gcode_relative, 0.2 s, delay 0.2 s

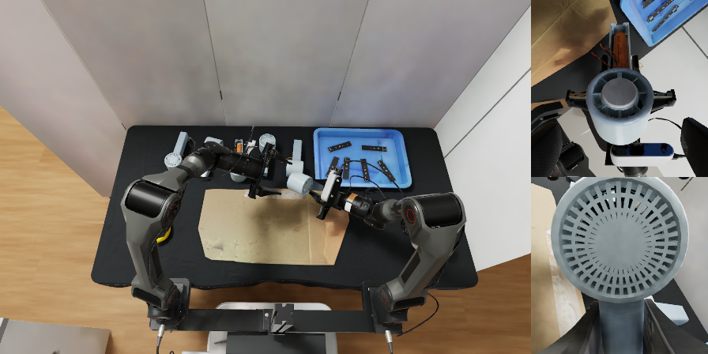R 328 -101 116, 55 76 -34, 77 -32 55, 26. L 322 -12 181, -5 -89 -46, 78 -32 54, 86. Camera -110 30 1013, 46 1 -89, 2 -100 0

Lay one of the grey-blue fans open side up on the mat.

T1 G91 G1 X0.0 Y0.0 Z0.0 A0.0 B0.0 C0.0 S0.0
T2 G91 G1 X-1.2 Y-12.1 Z-4.7 A0.1 B0.0 C0.1 S84.6
